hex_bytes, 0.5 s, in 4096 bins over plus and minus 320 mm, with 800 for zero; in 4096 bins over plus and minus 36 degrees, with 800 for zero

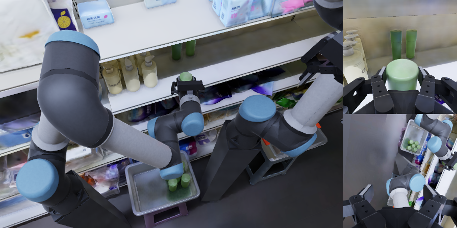R 270 337 236, -1 99 10, -58 -9 81, 85. L 63 774 640, -3 31 95, 100 -1 4, 51. Camera 939, 0 85 52, 100 0 0

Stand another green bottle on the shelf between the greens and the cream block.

8008008008008008000009A5644D10A7A7B9727DCE
